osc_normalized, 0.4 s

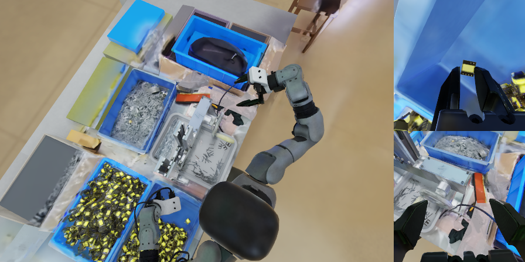R 173 -341 263, 68 43 -59, 52 -85 -3, 82. L 236 130 52, 6 -18 -98, -64 75 -18, 18. Camera 146 -6 853, 13 -23 -96, -86 -50 0

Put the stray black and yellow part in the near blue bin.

[0.000, 0.000, 0.000, 0.000, 0.000, 0.000, -1.00, 0.004, 0.018, -0.043, 0.020, -0.030, -0.061, 0.91]
